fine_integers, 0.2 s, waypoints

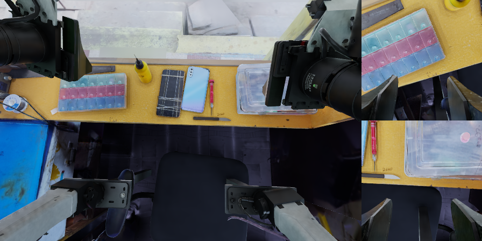R 260 -209 236, 60 2 -80, 6 -100 2, 61. L 306 217 235, 56 -17 -81, -32 -95 -3, 50. Camera 115 -21 570, 21 3 -98, 4 -100 -3
26001,-20922,23619,-29768,-1027,-9952,6060,30580,21681,23534,28773,-4911,9383,5017

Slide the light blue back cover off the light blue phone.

27037,-19339,23147,-29121,-78,-12075,5507,32525,18424,23231,27168,-6992,11105,3998
